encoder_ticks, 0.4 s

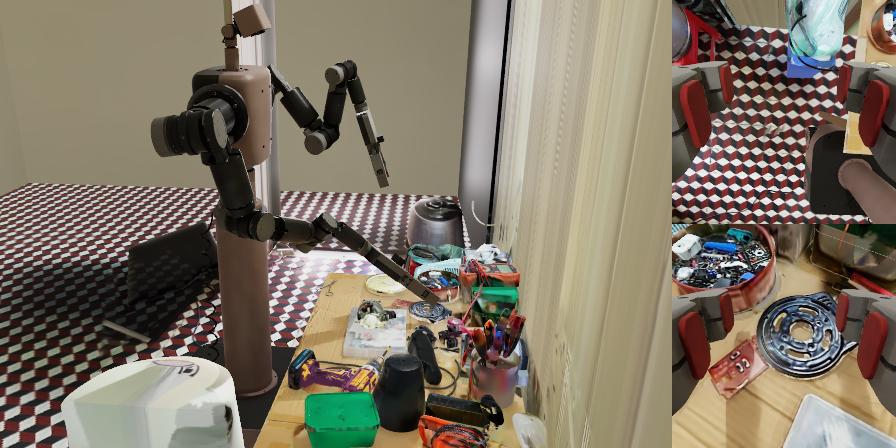R joints -81 106 -150 50 -49 -35 -114, 575 -27 58, 68 33 -65, 44 -90 0, 106. L joints -128 -95 112 -127 -5 147 -27, 431 413 288, 32 -1 -95, -1 -100 0, 106. Camera 484 -1778 915, -10 93 -34, 99 10 0
1126,3254,343,2621,1496,1647,750,106,594,963,3318,601,1995,3716,1735,106

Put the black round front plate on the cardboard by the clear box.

1139,3280,342,2575,1500,1645,754,58,594,963,3318,601,1995,3716,1735,106
